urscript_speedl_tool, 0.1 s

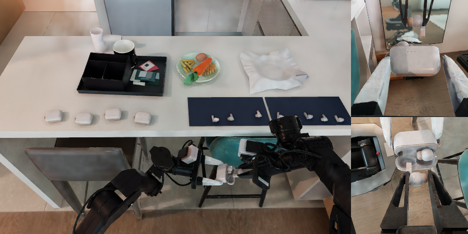R 201 663 320, -58 80 16, 26 0 97, 23. L 143 698 335, 98 -9 -20, -20 -2 -98, 59. Camera 749, 1 79 62, 100 -1 0

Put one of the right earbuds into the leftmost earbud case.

speedl(in_tool([0.003, -0.011, 0.028, 0.10, -0.01, -0.07]), a=5) # right
rq_move(255) # right
speedl(in_tool([0.000, 0.000, 0.000, 0.00, 0.00, 0.00]), a=5) # left
rq_move(207) # left
